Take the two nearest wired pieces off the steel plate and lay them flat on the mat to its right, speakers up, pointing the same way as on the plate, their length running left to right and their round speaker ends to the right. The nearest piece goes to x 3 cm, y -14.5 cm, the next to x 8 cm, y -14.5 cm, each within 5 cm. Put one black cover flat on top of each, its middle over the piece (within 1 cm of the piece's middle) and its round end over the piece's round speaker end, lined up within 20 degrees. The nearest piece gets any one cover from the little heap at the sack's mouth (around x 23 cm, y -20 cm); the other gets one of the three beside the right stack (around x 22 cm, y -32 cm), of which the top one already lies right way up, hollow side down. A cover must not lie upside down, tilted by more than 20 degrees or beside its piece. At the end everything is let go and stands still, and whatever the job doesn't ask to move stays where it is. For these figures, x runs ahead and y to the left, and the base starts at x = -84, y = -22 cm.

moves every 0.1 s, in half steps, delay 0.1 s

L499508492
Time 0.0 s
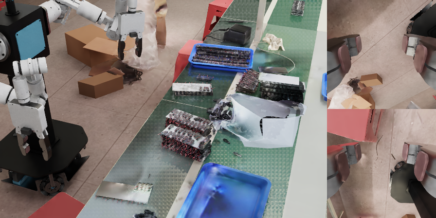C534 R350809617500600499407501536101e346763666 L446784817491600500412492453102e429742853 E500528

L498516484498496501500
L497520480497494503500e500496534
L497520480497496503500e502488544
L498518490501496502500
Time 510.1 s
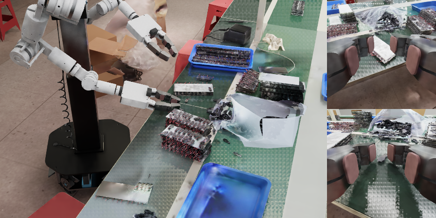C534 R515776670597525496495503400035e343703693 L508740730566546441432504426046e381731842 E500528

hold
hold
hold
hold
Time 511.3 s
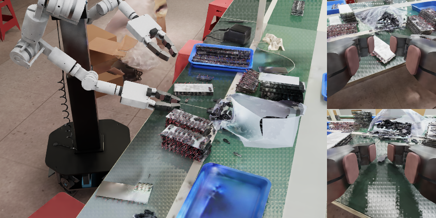C534 R515776670597525496495503400035e343703693 L508740730566546441432504426046e381731842 E500528

hold
hold
hold
hold
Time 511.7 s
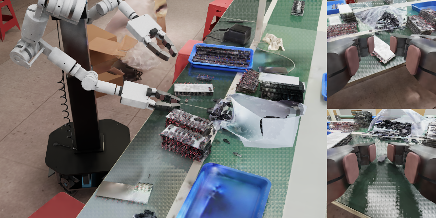C534 R515776670597525496495503400035e343703693 L508740730566546441432504426045e381731842 E500528

hold
hold
hold
hold
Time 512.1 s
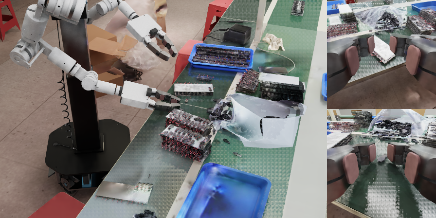C534 R515776670597525496495503400035e343703693 L508740730566546441432504426045e381731842 E500528

hold
hold
hold
hold
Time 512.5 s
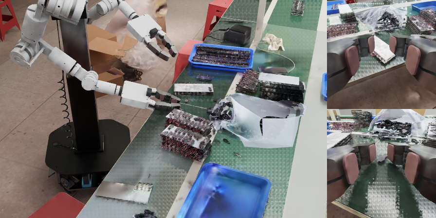C534 R515776670597525496495503400035e343703693 L508740730566546441432504426045e381731842 E500528

hold
hold
hold
hold
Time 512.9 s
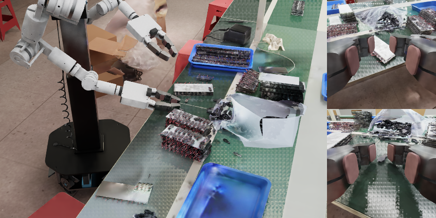C534 R515776670597525496495503400035e343703693 L508740730566546441432504426045e381731842 E500528

hold
hold
hold
hold
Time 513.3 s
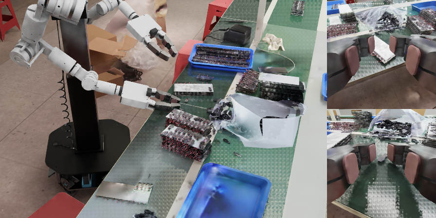C534 R515776670597525496495503400035e343703693 L508740730566546441432504426045e381731842 E500528

hold
hold
hold
hold
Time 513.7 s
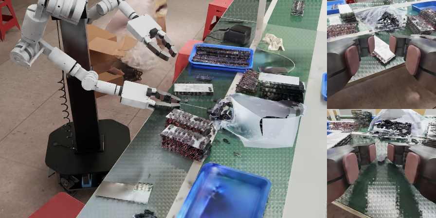C534 R515776670597525496495503400035e343703693 L508740730566546441432504426046e381731842 E500528

hold
hold
hold
hold
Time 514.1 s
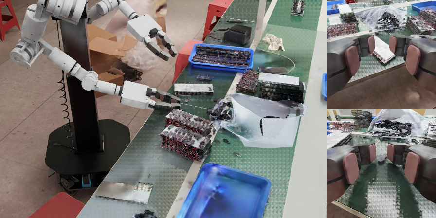C534 R515776670597525496495503400035e343703693 L508740730566546441432504426046e381731842 E500528

hold
hold
hold
hold
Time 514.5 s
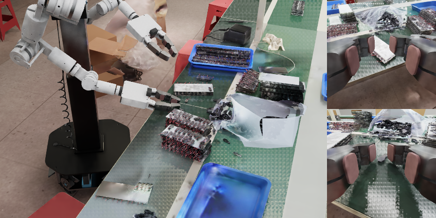C534 R515776670597525496495503400035e343703693 L508740730566546441432504426046e381731842 E500528

hold
hold
hold
hold
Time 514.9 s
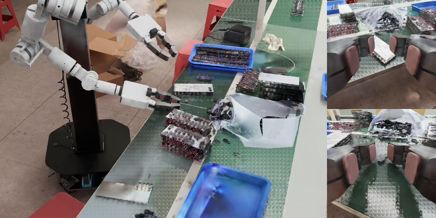C534 R515776670597525496495503400035e343703693 L508740730566546441432504426046e381731842 E500528

hold
hold
hold
hold
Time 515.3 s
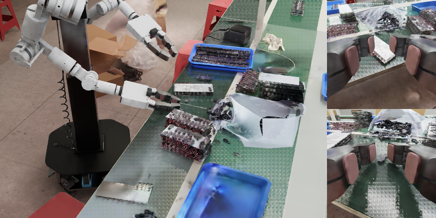C534 R515776670597525496495503400035e343703693 L508740730566546441432504426046e381731842 E500528

hold
hold
hold
hold
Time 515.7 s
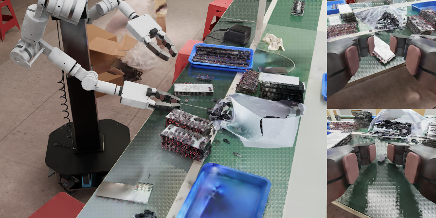C534 R515776670597525496495503400035e343703693 L508740730566546441432504426047e381731842 E500528

hold
hold
hold
hold
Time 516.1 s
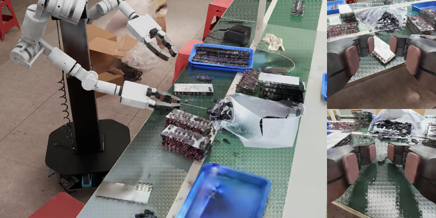C534 R515776670597525496495503400035e343703693 L508740730566546441432504426047e381731842 E500528

hold
hold
hold
hold
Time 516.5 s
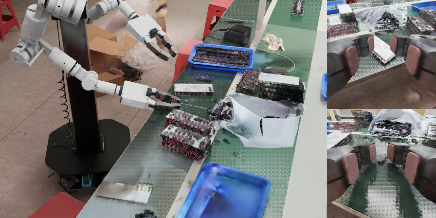C534 R515776670597525496495503400035e343703693 L508740730566546441432504426047e381731842 E500528

hold
hold
hold
hold
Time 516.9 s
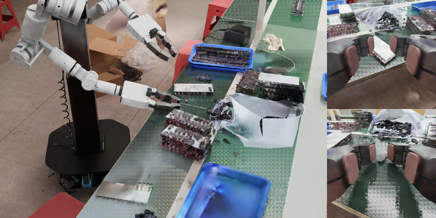C534 R515776670597525496495503400035e343703693 L508740730566546441432504426047e381731842 E500528

hold
hold
hold
hold
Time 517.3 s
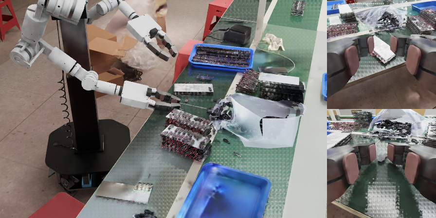C534 R515776670597525496495503400035e343703693 L508740730566546441432504426048e381731842 E500528

hold
hold
hold
hold
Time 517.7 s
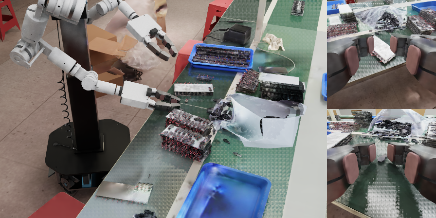C534 R515776670597525496495503400035e343703693 L508740730566546441432504426048e381731842 E500528

R500500500500500500500
hold
R502502500
R504502499
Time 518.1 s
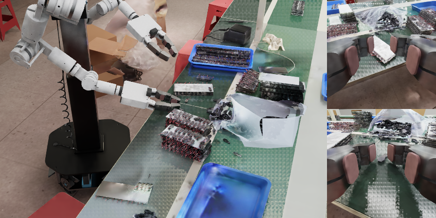C534 R516776670597526496495503400035e343703693 L508740730566546441432504426048e381731842 E500528

R504502499
R504504499
R504504501
R504502501
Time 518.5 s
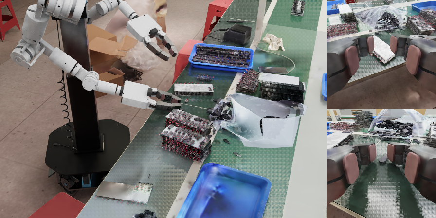C534 R517776671597525496495504400035e344704693 L508740730566546441432504426047e381731842 E500528

R500502498
R500504498
R502504498
R502506498
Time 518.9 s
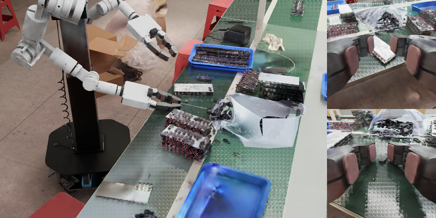C534 R517777671597525496495504400035e345704693 L508740730566546441432504426047e381731842 E500528

hold
R500504500
R500504500
R500504500
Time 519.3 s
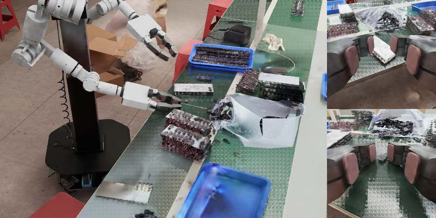C534 R517777670597525496495504400035e345704693 L508740730566546441432504426047e381731842 E500528

hold
hold
hold
hold
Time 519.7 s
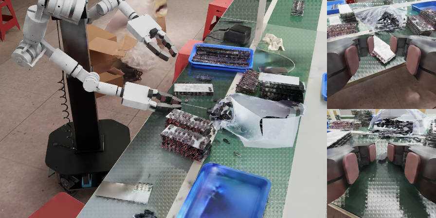C534 R517778670597525496495504400035e345705693 L508740730566546441432504426047e381731842 E500528

hold
hold
hold
hold
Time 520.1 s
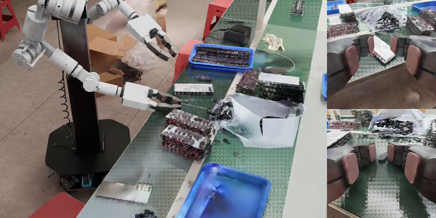C534 R517778670597525496495504400035e345705693 L508740730566546441432504426046e381731842 E500528

hold
hold
hold
hold
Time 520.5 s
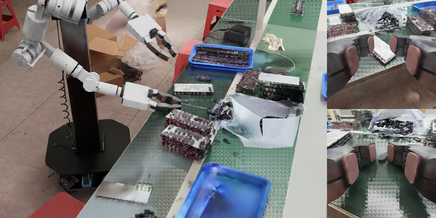C534 R517778670597525496495504400035e345705693 L508740730566546441432504426046e381731842 E500528

hold
hold
hold
hold
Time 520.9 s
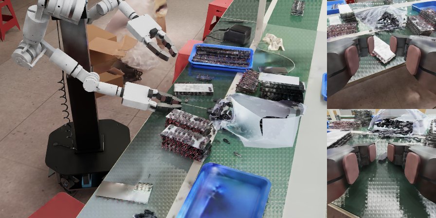C534 R517778670597525496495504400035e345705693 L508740730566546441432504426046e381731842 E500528

hold
hold
hold
hold
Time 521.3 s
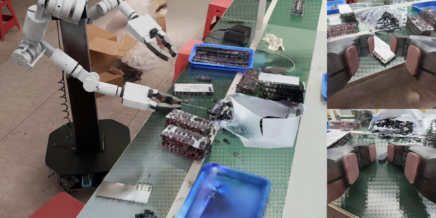C534 R517778670597525496495504400035e345705693 L508740730566546441432504426046e381731842 E500528

hold
hold
hold
hold
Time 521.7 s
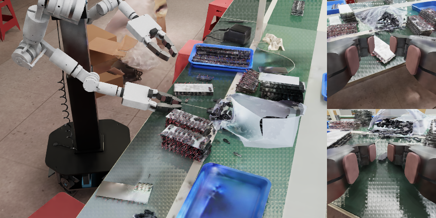C534 R517778670597525496495504400035e345705693 L508740730566546441432504426045e381731842 E500528

hold
hold
hold
hold
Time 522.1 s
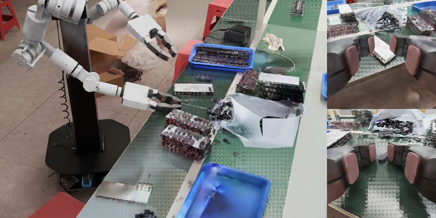C534 R517778670597525496495504400035e345705693 L508740730566546441432504426045e381731842 E500528

hold
hold
hold
hold
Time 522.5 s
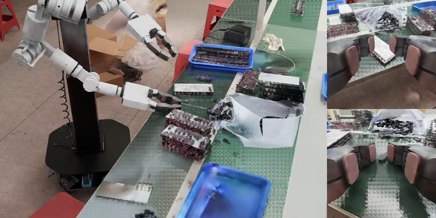C534 R517778670597525496495504400035e345705693 L508740730566546441432504426045e381731842 E500528

hold
hold
hold
hold
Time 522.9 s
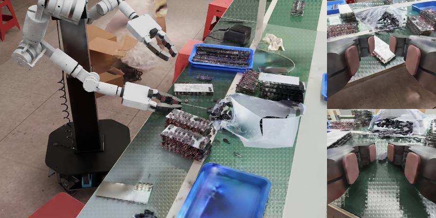C534 R517778670597525496495504400035e345705693 L508740730566546441432504426045e381731842 E500528

hold
hold
hold
hold
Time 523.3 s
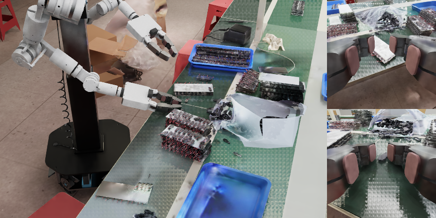C534 R517778670597525496495504400035e345705693 L508740730566546441432504426046e381731842 E500528

hold
hold
hold
hold
